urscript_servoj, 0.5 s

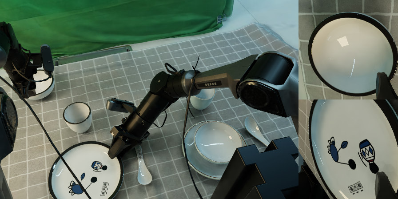R joints 38 129 -81 59 47 -28, 255 108 29, -30 69 -67, 28 -60 -75, 25. L joints 2 124 -107 1 64 89, 490 309 92, 22 1 -97, -97 -3 -22, 33. Camera -92 109 661, 61 -16 -77, -26 -97 0
servoj([0.6712, 2.2549, -1.4164, 1.0337, 0.8268, -0.4925]) # right
rq_move(192) # right
servoj([0.0285, 2.1561, -1.8692, 0.0163, 1.1127, 1.5603]) # left
rq_move(170) # left

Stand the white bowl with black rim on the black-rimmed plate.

servoj([0.5561, 2.0984, -1.3441, 0.9122, 0.9295, -0.4260]) # right
rq_move(189) # right
servoj([0.0261, 2.2372, -1.8320, 0.0153, 1.0220, 1.5604]) # left
rq_move(172) # left
